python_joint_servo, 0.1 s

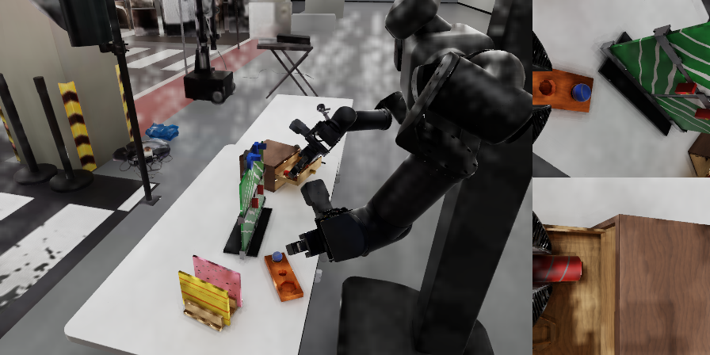R joints 3 -30 23 -117 -79 33 -73, 386 -224 90, 49 -20 -85, -37 -93 1, 25. L joints 9 106 -50 -118 57 -20 -7, 296 319 178, 44 -56 -70, -79 -62 0, 29. Camera 221 1039 797, 19 -85 -50, -98 -21 0
right.servo_j([0.057, -0.531, 0.400, -2.044, -1.376, 0.577, -1.277])
right.gripper.move(0.025)
left.servo_j([0.165, 1.855, -0.869, -2.054, 0.988, -0.350, -0.128])
left.gripper.move(0.029)

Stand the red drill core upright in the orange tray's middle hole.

right.servo_j([0.059, -0.532, 0.399, -2.045, -1.375, 0.575, -1.275])
right.gripper.move(0.000)
left.gripper.move(0.030)
